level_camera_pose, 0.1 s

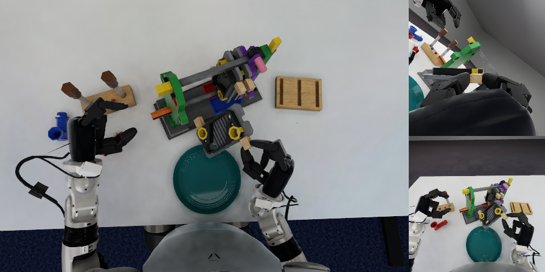R 101 534 89, -73 -13 68, 54 -71 45, 18, tips -12 68 124, -12 95 121, -48 41 56. L -153 504 137, 83 30 47, -18 -65 74, 45, tips 11 50 125, 12 103 133, 47 35 55. Camera 692, 1 98 20, 100 -1 0
R525634272427487568554429545018t500500500i500500500m500500500 L462626284583530547482435574045t500500500i500500500m500500500

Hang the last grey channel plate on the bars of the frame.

R525634273427487568555429545000i500501500 L462626284583530547482435574050i500499500
